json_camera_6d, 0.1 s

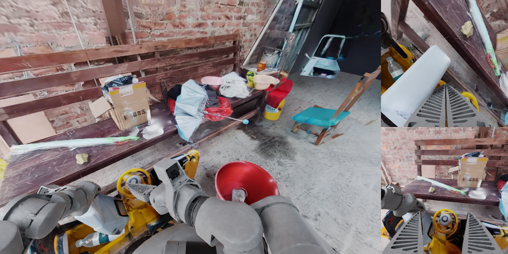R -142 152 491, -66 -5 75, 70 -42 58, 103. L -386 266 640, -17 25 95, 26 -92 29, 0. Base. Camera 1059, 0 -80 -59
{"right": {"position": [-0.142, 0.152, 0.491], "rotation": [-0.288, -0.905, -0.314, 0.697, -0.423, 0.579], "gripper": 0.103}, "left": {"position": [-0.386, 0.266, 0.640], "rotation": [-0.950, -0.300, -0.087, 0.265, -0.921, 0.285], "gripper": 0.000}, "base": [0.000, 0.000, 0.000]}

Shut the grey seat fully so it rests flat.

{"right": {"position": [-0.142, 0.152, 0.491], "rotation": [-0.288, -0.904, -0.315, 0.696, -0.424, 0.580], "gripper": 0.104}, "left": {"position": [-0.393, 0.276, 0.640], "rotation": [-0.950, -0.300, -0.087, 0.265, -0.921, 0.285], "gripper": 0.000}, "base": [0.000, 0.000, -0.001]}
